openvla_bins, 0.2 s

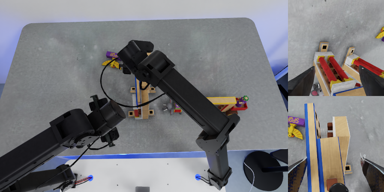R 0 -119 705, 0 -27 96, 100 7 2, 72. L -124 73 653, 5 -8 100, -30 -95 -6, 62. Camera 847, 0 -41 -91

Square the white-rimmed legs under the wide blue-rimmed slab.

128 131 127 128 129 128 207 128 128 128 128 128 128 180
